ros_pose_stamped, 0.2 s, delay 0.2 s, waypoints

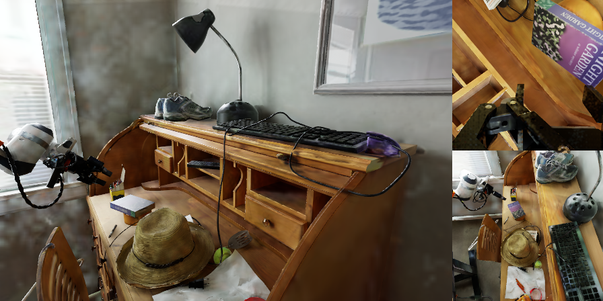R 660 306 193, 69 -46 -55, -10 70 -71, 63. Camera 246 -654 524, 76 61 -22, 63 -78 0
pose: {position: {x: 0.6604, y: 0.3058, z: 0.1925}, orientation: {x: -0.186, y: 0.862, z: -0.339, w: 0.329}}
gripper: {position: 0.0632}

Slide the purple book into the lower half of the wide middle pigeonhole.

pose: {position: {x: 0.6227, y: 0.3361, z: 0.1479}, orientation: {x: -0.296, y: 0.826, z: -0.397, w: 0.270}}
gripper: {position: 0.0633}
